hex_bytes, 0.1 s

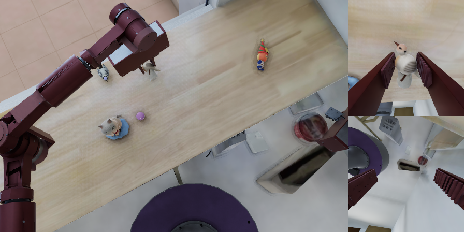R 445 963 155, -1 100 0, 68 1 73, 92. L -81 987 350, 12 99 -4, 83 -7 55, 32. Camera 1044, 0 98 20, 100 0 0

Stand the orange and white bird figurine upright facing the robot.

8008008008008008000007A57B87546CF81496FC7C
